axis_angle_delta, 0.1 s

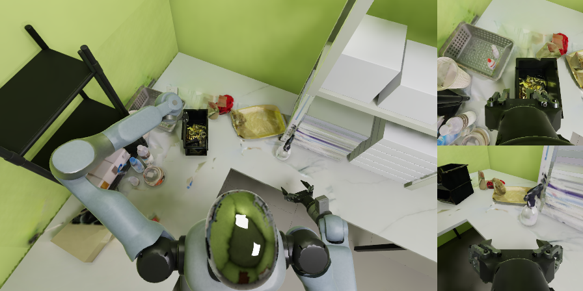R 293 -326 113, 77 23 -60, 28 -96 -2, 103. L 591 190 235, 35 -2 -94, -3 -100 1, 38. Camera -11 46 1205, 43 -3 -90, -5 -100 1

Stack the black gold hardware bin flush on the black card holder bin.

done
